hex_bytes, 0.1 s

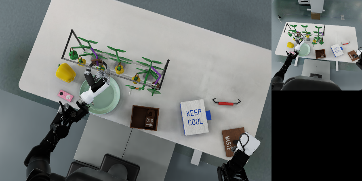R 485 1503 -47, -13 98 13, 71 0 70, 70, tips -27 103 191, -29 191 205, -38 125 157, -59 130 148, -79 136 140. L -163 1316 291, -10 -23 97, 99 -1 10, 41, tips 9 109 197, 11 184 203, 23 127 151, 45 133 146, 66 138 140. Camera 1560, 0 99 13, 100 0 0

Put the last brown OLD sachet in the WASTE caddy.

80080080080080080035D8008008008008008008008008008008008008008008008097C87FE800800800B93800800800800800800800800800800800800800800800
